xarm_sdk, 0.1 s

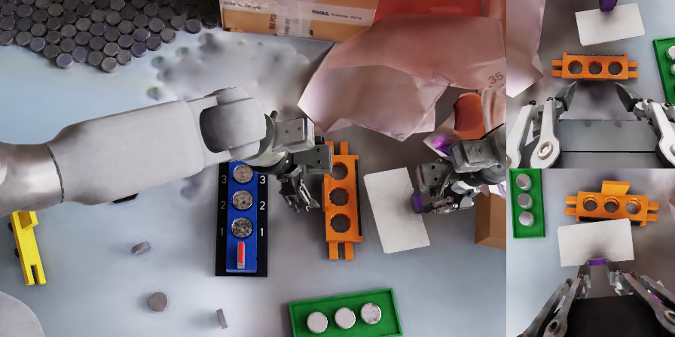R 329 -306 60, 0 30 -95, 100 0 0, 30. L 394 -129 71, -11 -49 -87, -98 21 1, 72. Camera 118 44 1002, 34 -7 -94, -20 -98 0
right.set_servo_cartesian([328.8, -305.8, 60.5, 179.9, -17.7, 90.1])
right.set_gripper_position(288)
left.set_servo_cartesian([394.1, -128.7, 71.4, 179.6, -29.9, -102.1])
left.set_gripper_position(692)

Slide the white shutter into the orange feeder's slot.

right.set_servo_cartesian([346.4, -312.6, 47.6, 180.4, -17.2, 79.7])
right.set_gripper_position(0)
left.set_servo_cartesian([393.8, -128.6, 71.3, 179.6, -29.7, -102.2])
left.set_gripper_position(696)
